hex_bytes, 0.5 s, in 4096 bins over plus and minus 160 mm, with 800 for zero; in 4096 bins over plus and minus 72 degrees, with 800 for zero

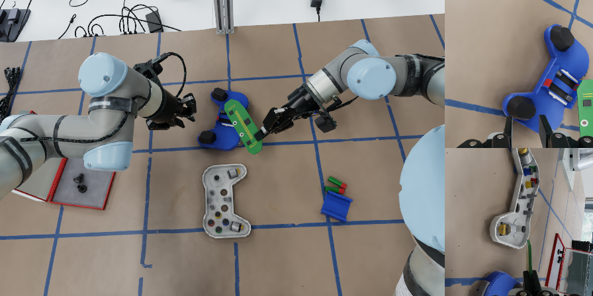R 57 717 361, -77 50 -39, -45 -87 -23, 4. L -134 686 395, 30 93 23, 88 -36 32, 30. Camera 823, -5 91 42, 100 6 0

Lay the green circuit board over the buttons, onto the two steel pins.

800800800800800800FF164AA8B94A7837BF7A1A98
